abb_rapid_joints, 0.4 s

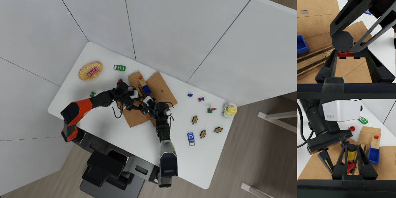R joints 29 112 -72 -16 38 -14, 384 -7 162, 31 89 -34, 93 -35 -6, 19. L joints -32 120 -82 4 -41 7, 357 -19 108, 11 -86 -49, -87 -33 38, 52. Camera 224 -130 1103, 19 8 -98, 41 -91 0
T_ROB_R: MoveAbsJ [29.0,112.2,-72.0,-15.7,38.4,-14.1], vmax, fine, tool0;
T_ROB_R: g_MoveTo 18.6;
T_ROB_L: MoveAbsJ [-31.7,119.7,-81.9,3.7,-41.2,6.9], vmax, fine, tool0;
T_ROB_L: g_MoveTo 52.3;

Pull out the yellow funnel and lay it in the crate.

T_ROB_R: MoveAbsJ [29.0,111.6,-73.4,-15.2,38.4,-14.2], vmax, fine, tool0;
T_ROB_R: g_MoveTo 6.8;
T_ROB_L: MoveAbsJ [-31.9,120.5,-81.5,4.2,-41.0,6.7], vmax, fine, tool0;
T_ROB_L: g_MoveTo 38.8;
